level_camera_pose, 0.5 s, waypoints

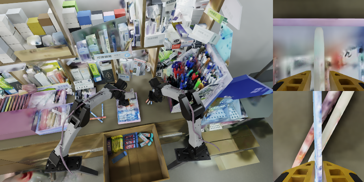R 114 972 558, -20 96 21, 96 23 -17, 8. L -69 972 540, 47 88 7, 14 0 -99, 22. Camera 997, -1 83 55, 100 1 0
R529743390480596521596523483008 L483743385547588507514500401022

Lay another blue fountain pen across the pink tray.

R529743390480596521596523484001 L483741385547588508514502401017
